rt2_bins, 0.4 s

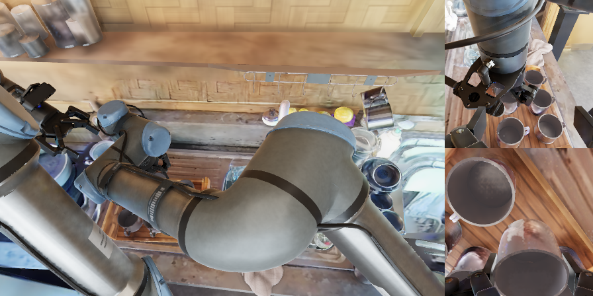R 445 294 101, -13 -15 -98, 80 -59 -1, 68. L 455 440 296, -22 -80 -56, -98 16 15, 88. Camera 70 1 870, 57 10 -82, 11 -99 -5

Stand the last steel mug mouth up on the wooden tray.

0 128 128 109 120 132 126 149 128 129 127 128 128 128 1
